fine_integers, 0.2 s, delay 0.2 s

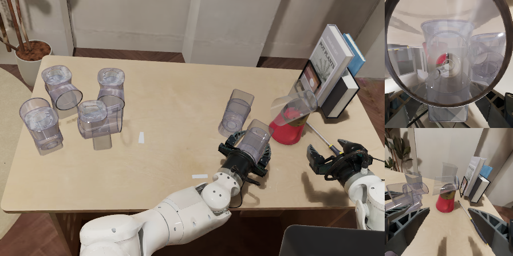R 521 -264 168, 92 12 -37, 20 -96 18, 85. L 571 -98 98, 86 -51 4, 51 86 1, 69. Camera -27 188 851, 63 -10 -77, 2 -99 14
52078,-26442,16837,25351,4288,17408,8480,57143,-9758,9838,4142,14923,-4196,6851

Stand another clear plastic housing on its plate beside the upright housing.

52082,-26428,16864,25348,4284,17414,8480,57125,-9802,9863,4137,14907,-4207,8284
